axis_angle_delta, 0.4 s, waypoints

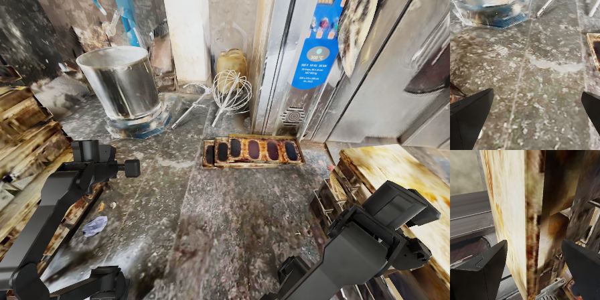R 71 -472 396, 31 -84 -45, -3 46 -89, 53. L 350 308 290, 76 1 -65, 0 -100 -2, 85. Camera -89 -58 811, 70 -4 -72, -5 -100 1

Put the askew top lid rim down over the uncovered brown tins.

done
